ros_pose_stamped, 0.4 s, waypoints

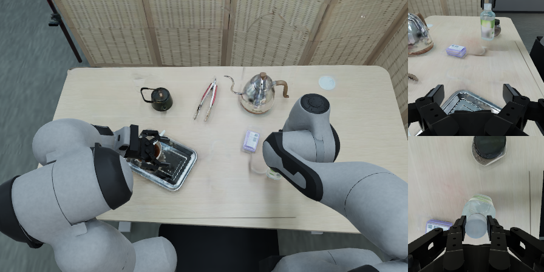R 373 -211 191, 0 -1 -100, -99 11 -1, 30. L 396 193 149, 8 -88 -47, -100 -9 -1, 85. Camera -32 53 1140, 45 1 -89, 2 -100 0
right_pose: {position: {x: 0.3727, y: -0.2107, z: 0.1913}, orientation: {x: 0.668, y: -0.744, z: 0.006, w: 0.002}}
right_gripper: {position: 0.0304}
left_pose: {position: {x: 0.3957, y: 0.1927, z: 0.1494}, orientation: {x: 0.631, y: -0.580, z: 0.382, w: 0.346}}
left_gripper: {position: 0.0848}

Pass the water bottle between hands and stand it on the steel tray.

right_pose: {position: {x: 0.3897, y: -0.0372, z: 0.1984}, orientation: {x: 0.764, y: -0.645, z: 0.001, w: 0.001}}
right_gripper: {position: 0.0001}
left_pose: {position: {x: 0.3957, y: 0.1927, z: 0.1494}, orientation: {x: 0.631, y: -0.579, z: 0.382, w: 0.346}}
left_gripper: {position: 0.0847}
